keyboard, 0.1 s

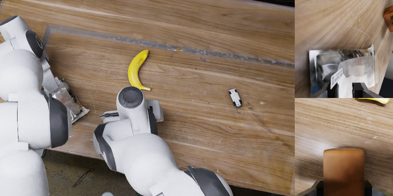R -47 1242 304, 0 100 0, 99 0 10, 40. L -334 1239 430, 35 79 -51, 44 -62 -65, 19. Camera 1285, 0 95 30, 100 0 0

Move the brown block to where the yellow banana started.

R> f1 w1 x40 L> r1 x1
